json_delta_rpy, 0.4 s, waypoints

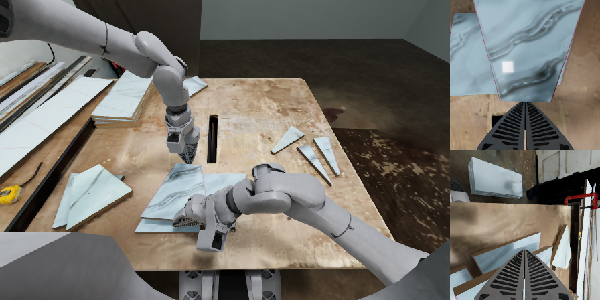R 88 173 80, 5 71 -70, 5 70 71, 0. L 317 162 84, -2 1 -100, 6 100 1, 0. Base. Head 0 48. Camera -107 24 635, 66 0 -75, 0 -100 0

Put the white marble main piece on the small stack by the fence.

{"right": {"position": {"x": -0.1, "y": 60.0, "z": 0.0}, "rotation": {"roll": -0.4, "pitch": -1.9, "yaw": -2.2}}, "left": {"position": {"x": -0.1, "y": 60.0, "z": 0.0}, "rotation": {"roll": 0.0, "pitch": 2.4, "yaw": -0.3}}, "base": {"forward": -0.2, "left": -0.2, "turn_left": 0.0}, "head": {"pan": 0.0, "tilt": -0.2}}
